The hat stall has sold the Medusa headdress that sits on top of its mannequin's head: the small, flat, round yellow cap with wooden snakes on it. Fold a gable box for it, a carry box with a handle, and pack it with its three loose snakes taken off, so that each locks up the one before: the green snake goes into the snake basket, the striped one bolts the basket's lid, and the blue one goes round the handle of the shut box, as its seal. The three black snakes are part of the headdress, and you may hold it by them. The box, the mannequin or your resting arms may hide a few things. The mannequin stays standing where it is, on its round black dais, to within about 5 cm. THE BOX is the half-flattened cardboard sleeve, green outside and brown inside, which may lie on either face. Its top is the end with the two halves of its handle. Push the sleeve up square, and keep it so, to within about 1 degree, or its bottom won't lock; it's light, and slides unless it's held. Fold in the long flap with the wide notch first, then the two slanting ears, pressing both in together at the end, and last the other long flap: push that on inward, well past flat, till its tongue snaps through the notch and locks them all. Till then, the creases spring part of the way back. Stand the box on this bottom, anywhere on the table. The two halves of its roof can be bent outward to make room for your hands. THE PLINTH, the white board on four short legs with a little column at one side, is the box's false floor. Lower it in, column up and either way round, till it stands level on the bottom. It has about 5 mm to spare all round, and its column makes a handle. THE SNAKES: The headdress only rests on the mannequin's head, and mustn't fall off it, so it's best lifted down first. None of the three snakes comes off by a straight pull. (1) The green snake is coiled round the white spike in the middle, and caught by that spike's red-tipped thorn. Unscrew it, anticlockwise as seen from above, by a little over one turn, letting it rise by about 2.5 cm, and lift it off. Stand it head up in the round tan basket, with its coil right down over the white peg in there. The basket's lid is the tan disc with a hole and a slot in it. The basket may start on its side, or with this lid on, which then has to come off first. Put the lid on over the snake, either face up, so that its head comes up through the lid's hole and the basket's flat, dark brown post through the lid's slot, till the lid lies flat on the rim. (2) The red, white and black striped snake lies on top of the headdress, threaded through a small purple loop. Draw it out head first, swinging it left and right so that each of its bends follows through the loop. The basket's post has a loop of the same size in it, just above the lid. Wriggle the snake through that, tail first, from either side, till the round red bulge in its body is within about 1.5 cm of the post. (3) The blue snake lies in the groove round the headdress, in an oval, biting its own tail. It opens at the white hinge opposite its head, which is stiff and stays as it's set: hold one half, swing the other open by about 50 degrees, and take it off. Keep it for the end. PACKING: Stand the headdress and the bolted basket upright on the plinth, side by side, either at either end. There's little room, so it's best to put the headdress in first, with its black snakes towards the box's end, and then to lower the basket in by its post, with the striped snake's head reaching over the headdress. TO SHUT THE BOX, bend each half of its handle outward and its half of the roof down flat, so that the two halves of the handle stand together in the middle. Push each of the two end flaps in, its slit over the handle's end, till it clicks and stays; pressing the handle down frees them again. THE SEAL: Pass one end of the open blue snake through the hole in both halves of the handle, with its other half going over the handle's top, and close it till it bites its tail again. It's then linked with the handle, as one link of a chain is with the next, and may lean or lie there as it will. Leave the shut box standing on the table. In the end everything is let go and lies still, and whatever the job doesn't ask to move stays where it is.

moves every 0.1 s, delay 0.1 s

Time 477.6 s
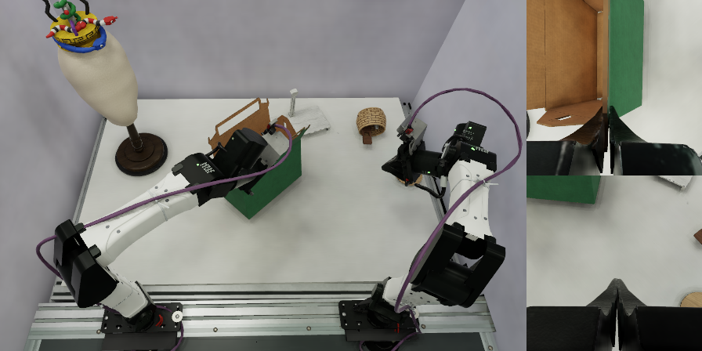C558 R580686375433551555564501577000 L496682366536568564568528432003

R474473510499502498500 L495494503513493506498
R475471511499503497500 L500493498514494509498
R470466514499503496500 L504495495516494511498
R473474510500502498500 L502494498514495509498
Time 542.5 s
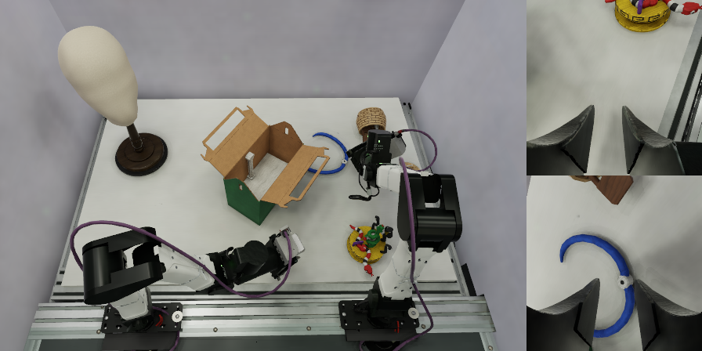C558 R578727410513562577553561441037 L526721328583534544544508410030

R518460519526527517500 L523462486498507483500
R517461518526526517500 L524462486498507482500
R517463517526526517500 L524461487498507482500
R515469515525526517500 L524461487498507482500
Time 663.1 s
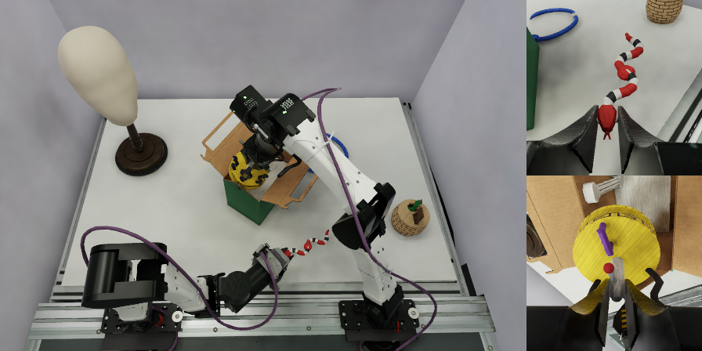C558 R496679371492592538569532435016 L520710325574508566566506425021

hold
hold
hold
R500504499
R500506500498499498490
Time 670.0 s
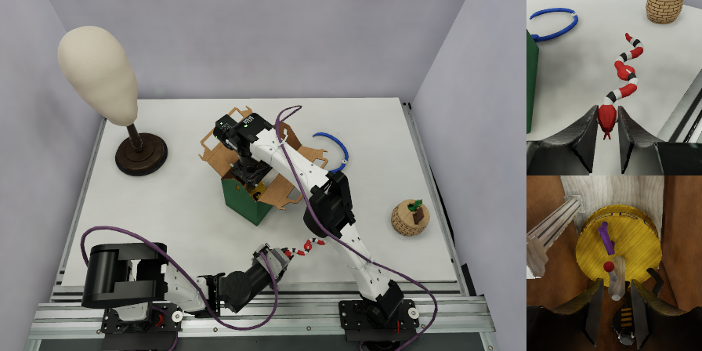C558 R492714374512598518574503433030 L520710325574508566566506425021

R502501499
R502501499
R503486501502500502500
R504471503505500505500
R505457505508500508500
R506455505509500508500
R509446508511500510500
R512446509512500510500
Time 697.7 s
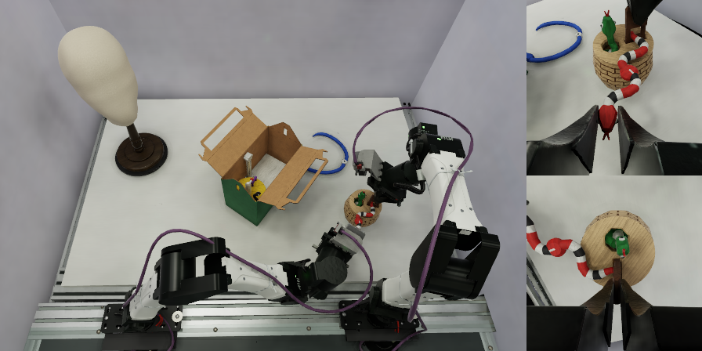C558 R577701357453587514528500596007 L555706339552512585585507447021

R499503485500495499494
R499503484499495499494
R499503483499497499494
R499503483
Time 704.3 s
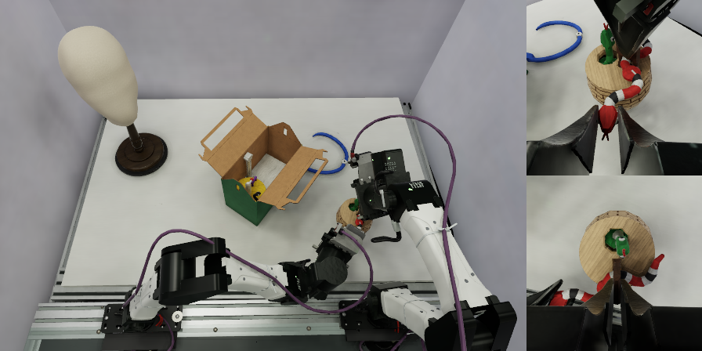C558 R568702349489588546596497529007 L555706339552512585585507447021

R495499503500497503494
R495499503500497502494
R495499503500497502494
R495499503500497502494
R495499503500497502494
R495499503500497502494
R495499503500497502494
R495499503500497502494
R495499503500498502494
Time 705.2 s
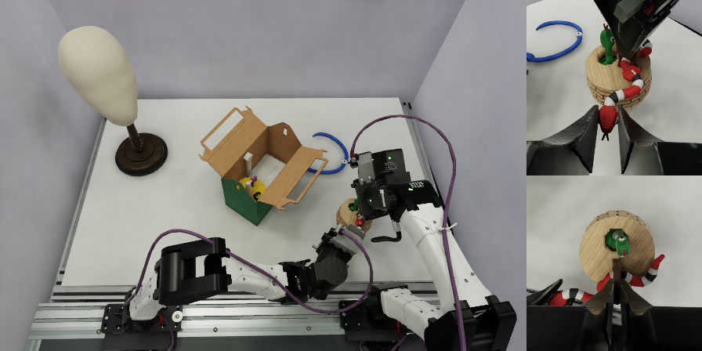C558 R568702349488588546595497530007 L555706339552512585585507447021

R496498503
R496497503
R496497503
R496497503
R496497503
R496497503
R496497503
R497497503
R497495502502494502494
R496494502502488502494
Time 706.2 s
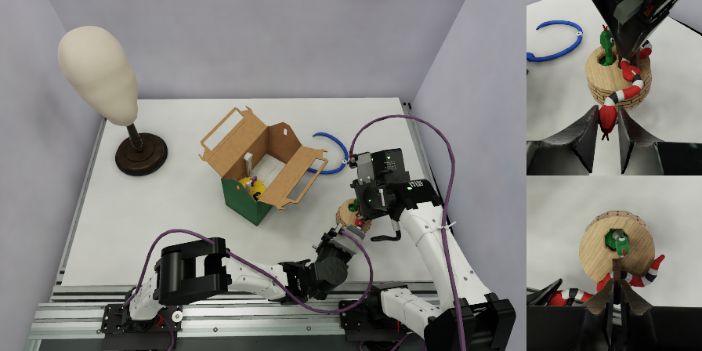C558 R568702349488589545595498531007 L555706339552512585585508447021

R495494500502481502494
R495494499502477502494
R495494498502474501494
R495494497502473501494
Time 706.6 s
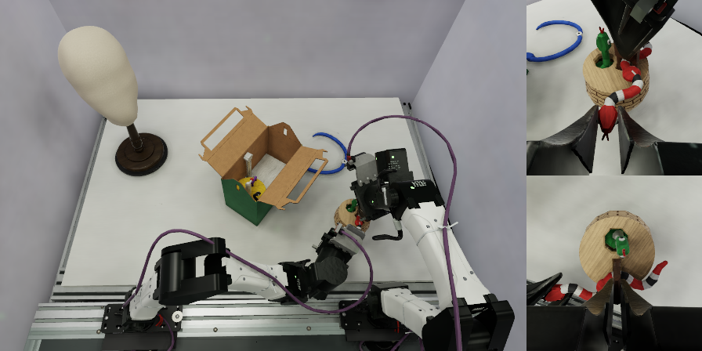C558 R567702349480588543590499544007 L555706339551512585585508448021

R495495496501473500494
R495495495501473500494
R496495493500472500494
R496495492500472500494
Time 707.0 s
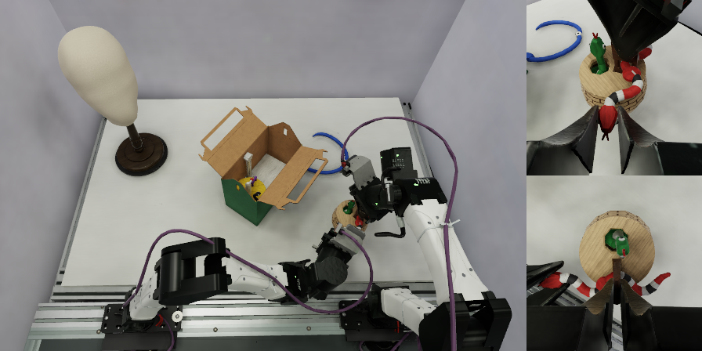C558 R566702348469588537576499564007 L555706338552512585585508447021

R497494493500479500494
R497494494501486500494
R498494495500493501494
R498494496500496501494
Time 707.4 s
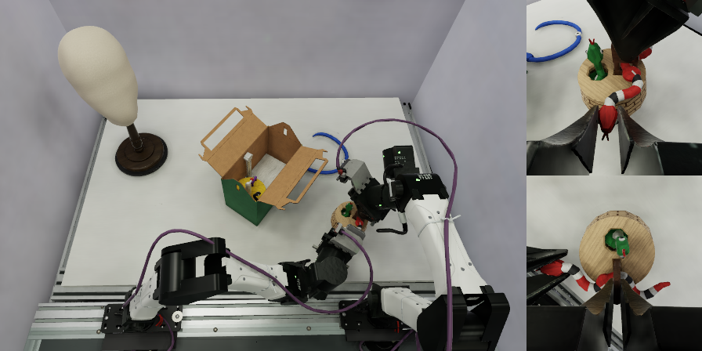C558 R566702347463588531563498578007 L555706338552512585584507447021

R499494496
R499494497
R499494497
R499494497
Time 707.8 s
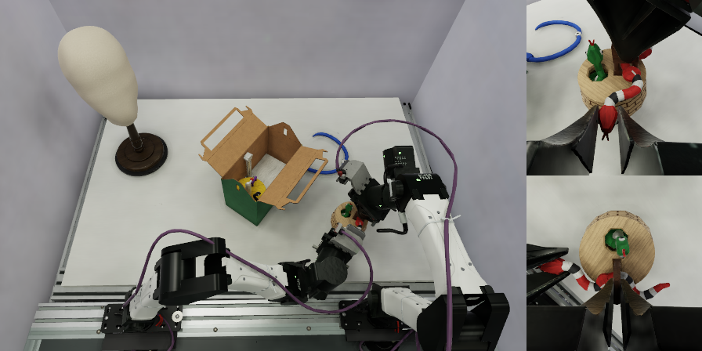C558 R566702347463588531561498579007 L555706338552512585584507447021

R499494497
R499494497
R498495497
R498496498
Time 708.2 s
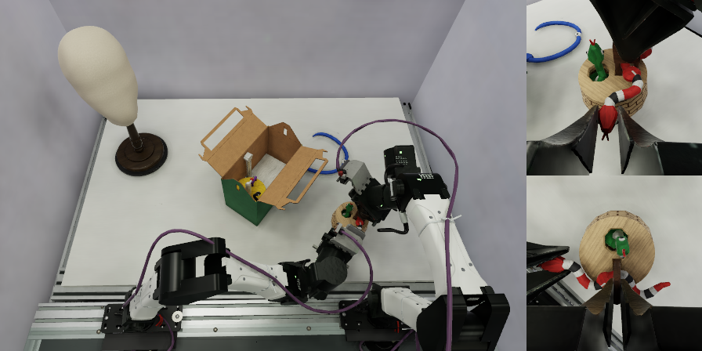C558 R566702347463588531561498579007 L555706338552511585585507447021

R497498498
R497498498
R497498499
R497498498
R497498498
R497498498
R497498499
R497498499
R497498499
R497499499
R497499499
R498499499
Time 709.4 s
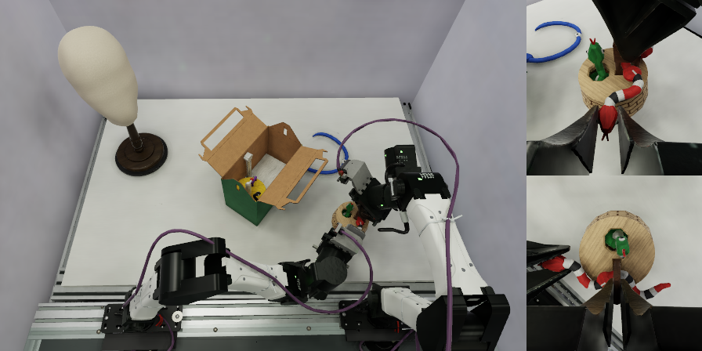C558 R566701347463588530561498579007 L555706338552512585585507447021

R498499499
R498499499
R498499499
R498499499 L500500500500500500520
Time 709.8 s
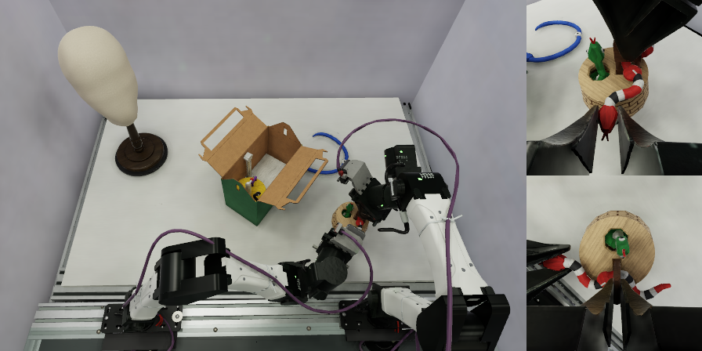C558 R566701347463588530561499579007 L555706338552512585585507447021

R498499499 L500500500500500500520
R499498501 L501499500500500499516
R502498506503501499494 L501498500
R502498506503501499494 L501497500
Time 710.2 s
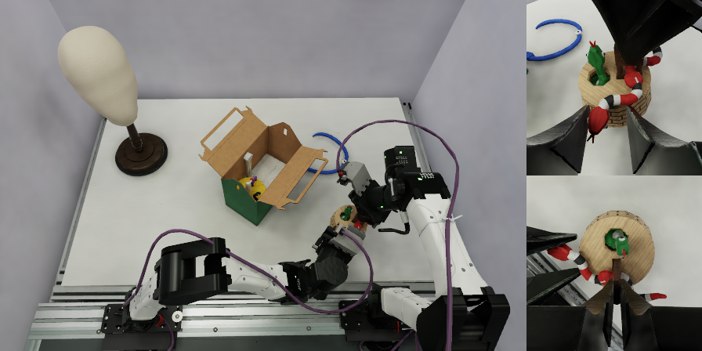C558 R565701345461588527560502580007 L555707338552513585584509447039

R502498506503501499494 L501497500
R502498506503501499494 L501497500
R502498506503501499494 L493495487499502498500
R502498506503501499494 L485492475499503498500
R502498506503501499494 L478489463499505499500
R503498507503501498494 L486487467499505497500
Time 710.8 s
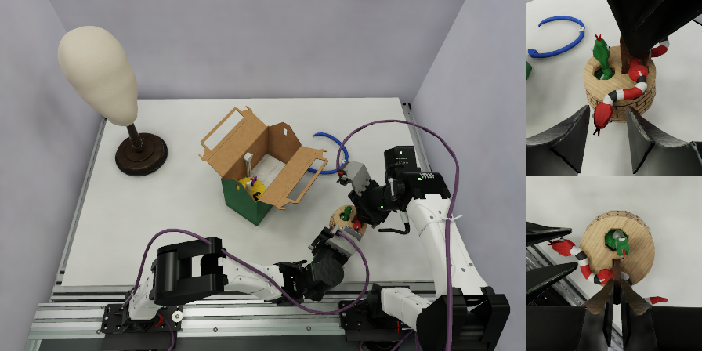C558 R565701345460587527560503580007 L551707337552514584584510447039

R508488517504502497494 L484485473498508497500
R513478527505502496494 L479488483496511499500
R518470536506502495494 L470491486495514501500
R517479529504502495494 L480490488496513500500
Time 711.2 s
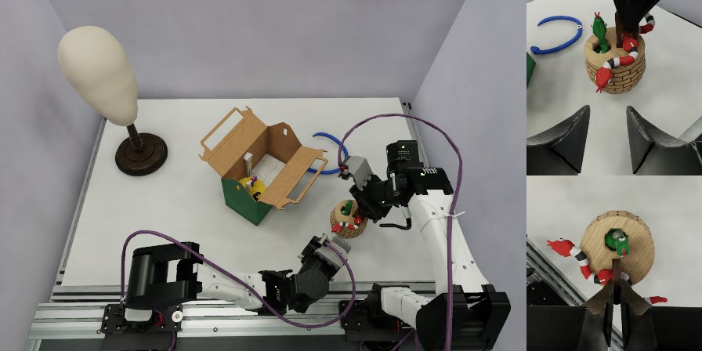C558 R566697349460587530561500579007 L544702329558515580580509441039

R515478519504500495494 L483489490495514499500
R513474511504499495494 L483494491495516501500
R514463511506499495494 L476500491494519504500
R513470511506500495494 L482500492495515503500
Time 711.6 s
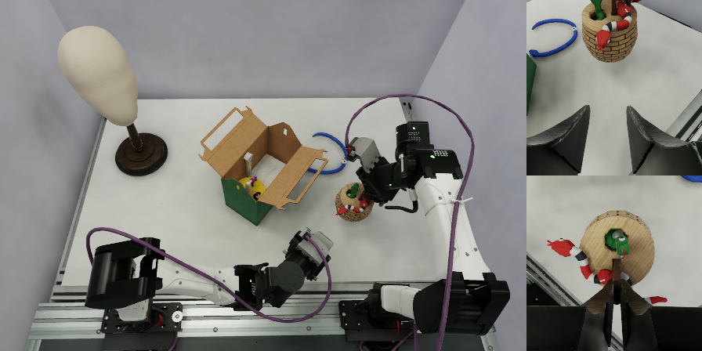C558 R568687355462585535563496578007 L536697328567516572573506432039

R512471509506500496494 L484495490495516502500
R510472506505499496494 L484498487495518503500
R511464508507499496494 L476503487494520506500
R510470509507499496494 L480503490495517505500
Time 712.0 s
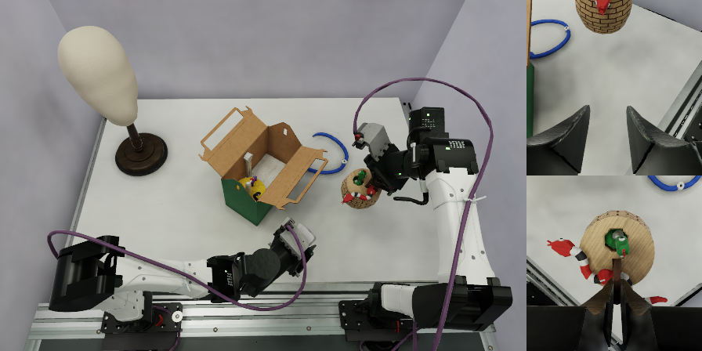C558 R570676358463583542563490577007 L529692327575519563564502423039

R509470509507499497494 L479498490496515505500
R509470509506499497494 L475500490496515506500
R509462511507499498494 L466502492495515509500
R508469511507499497494 L472503494496512508500
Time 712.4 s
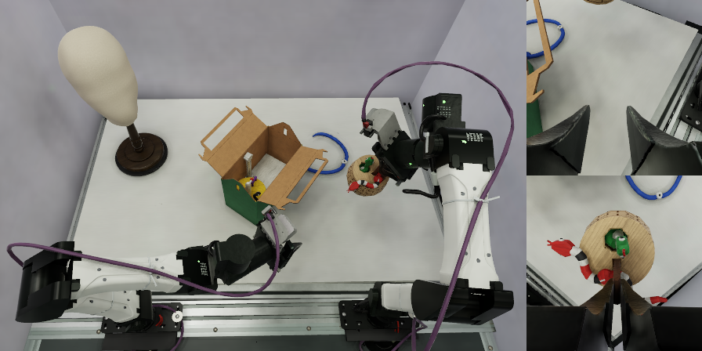C558 R572664359464580548563484576007 L520687327582521554555499417039

R505471513507499498494 L473501496496508508500
R502474516506498498494 L473506497496505510500
R500468522508498499494 L467505502495502511500
R500474521507499499494 L474501502497501508500
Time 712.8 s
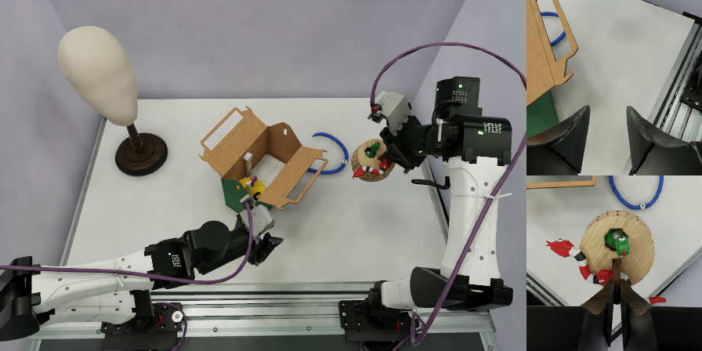C558 R572653362463576553563478574007 L509683328582526550553498415039

R491486526506499499494 L474493503497500507500
R483497532504499500494 L474489504497500507500
R476502541504499501494 L469485509497498507500
R483500541505500500494 L476486507498499505500
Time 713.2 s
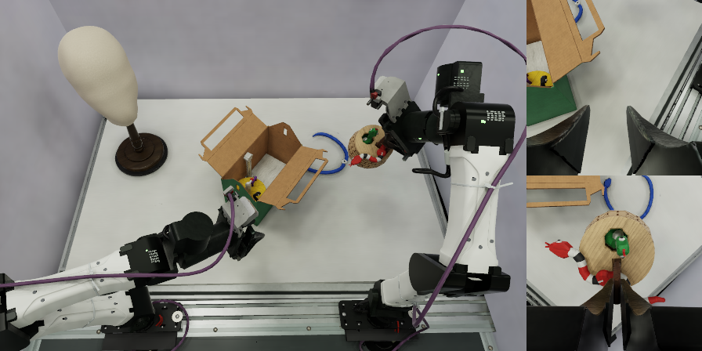C558 R568649367460574554561478576007 L499681331578532553557498418039

R485497546508502500494 L475487505498500505500
R485495548510503500494 L474490505497500506500
R479495552511503500494 L468488508496499507500
R483496546510503500494 L477487505497500505500
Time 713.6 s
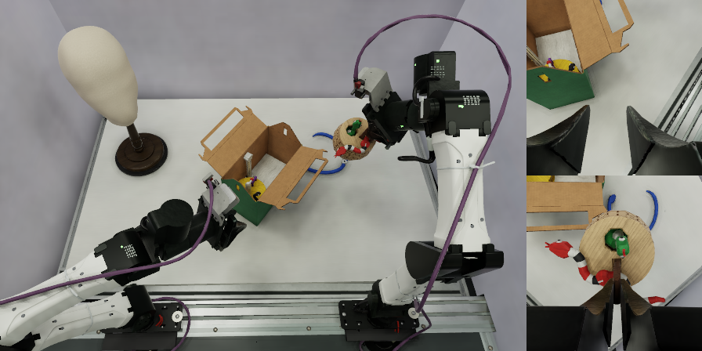C558 R561651375456573553560480577007 L488677334573535558562498422039

R483496548510503500494 L477488504497501505500
R482496550511503500494 L475493505497501506500
R478494554512503501494 L467493509496499506500
R481494547511503500494 L476493507497501505500
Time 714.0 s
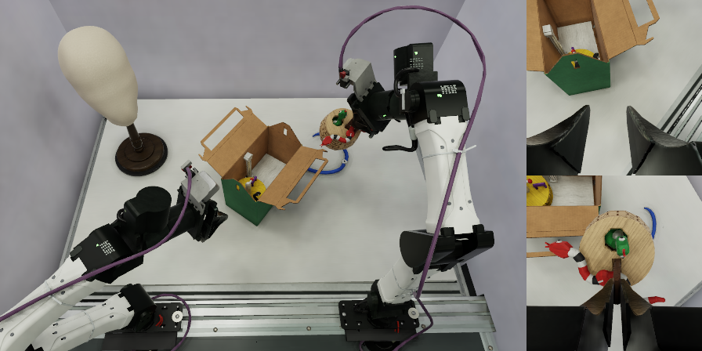C558 R555653384453571553560481578007 L477673338568539562568499426039

R481495548511503501494 L477495505497503504500
R480494549511503501494 L477499506497504504500
R476493553512503501494 L469502510497503504500
R480493546511503501494 L479501508498504503500
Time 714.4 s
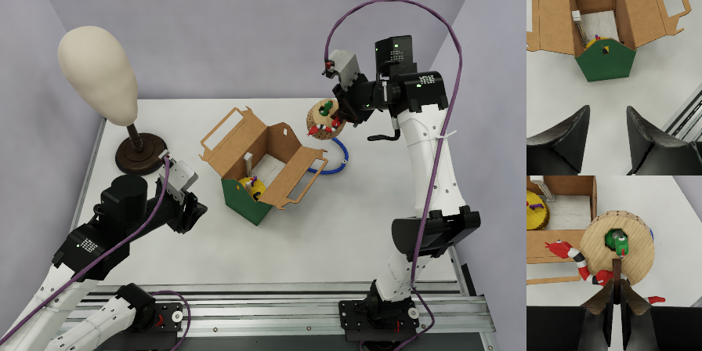C558 R548654394451568554560481578007 L465672342562543566573499432039

R475495536509503501494 L481501506498506502500
R471494525507503501494 L481502507499507502500
R463491521507503501494 L473502512499505502500
R469491520507503501494 L481502511499505502500
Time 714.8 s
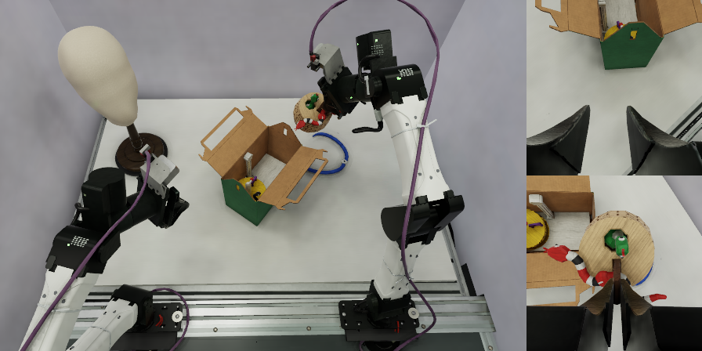C558 R539656400449567554559482579007 L453674345556546569577500437039

R472494509504504500494 L483503511498507501500
R476497498501505500494 L481503512498507501500
R472496489500505499494 L471502516498505501500
R476495490501504499494 L479501514499505500500
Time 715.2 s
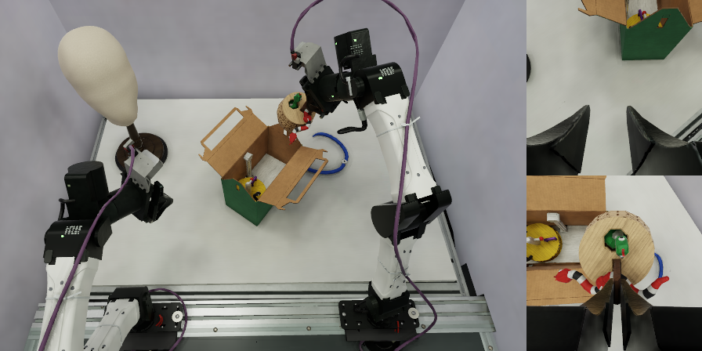C558 R529656399447567552558485580007 L443676349551550570580501440039

R475497487500504499494 L495500508500508499500
R477499487499505499494 L508497502501510498500
R476501486498506498494 L511495501502509498500
R479500489499505498494 L510494501502508498500
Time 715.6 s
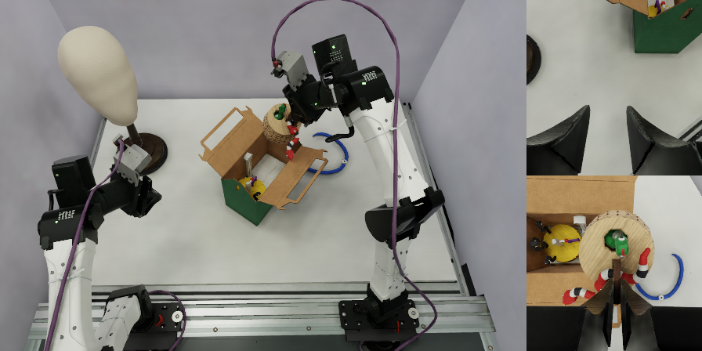C558 R520658392446570546557491581007 L437678351550553569581500441039

R486507497499505497494 L509494502501507498500
R495514508499506495494 L508495502501506498500
R500521515499506494494 L509495502501506498500
R500523516499505493494 L508495503501506498500
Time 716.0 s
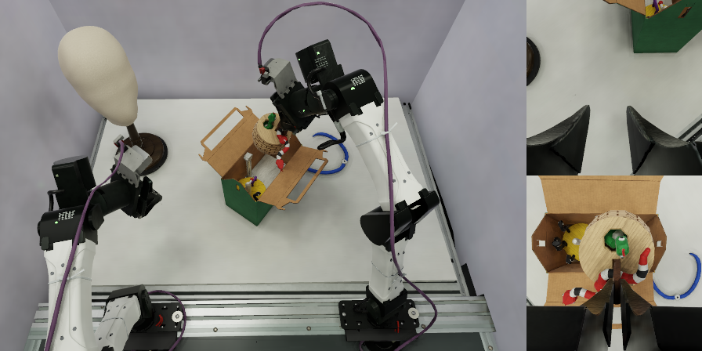C558 R514659386446573542557495582007 L438678351551552568580501440039

R501520516500505494494 L508495503501506498500
R501516514501504495494 L507495503501506498500
R500515513501504495494 L508495503501506497500
R500515513501503495494 L508495503501506497500
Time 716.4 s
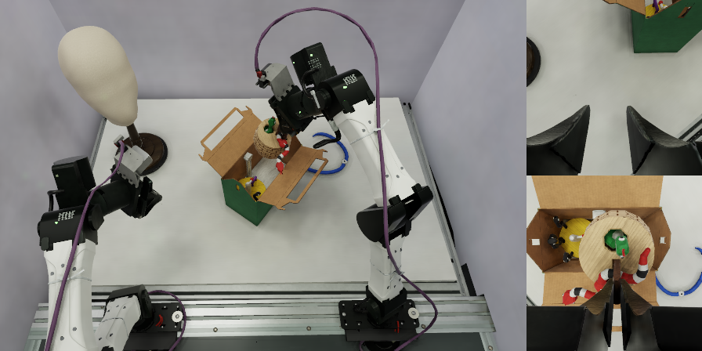C558 R514663387449576540558496581007 L438678351551552568580501440039

R500518513500503494494 L508495503501506497500
R500518513500503494494 L508495503501505498500
R500513512502503495494 L508495503501505498500
R500507512504503496494 L507495503500505498500
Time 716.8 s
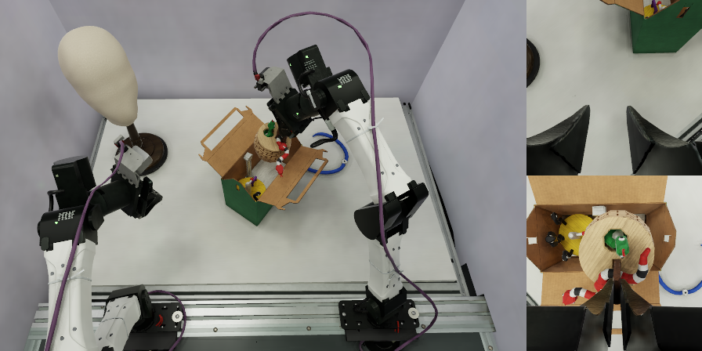C558 R514667388451579536558499581007 L438677351551552568579501439039

R500502511505503497494 L506496504500505498500
R500502511505503497494 L506496504500505498500
R500502511505503497494 L507495504501505498500
R500502511505503497494 L507494503501505498500
R500502511505503497494 L507495503501505498500
R500502511505503497494 L507496504500505498500
R500502510505502498494 L507496504500505498500
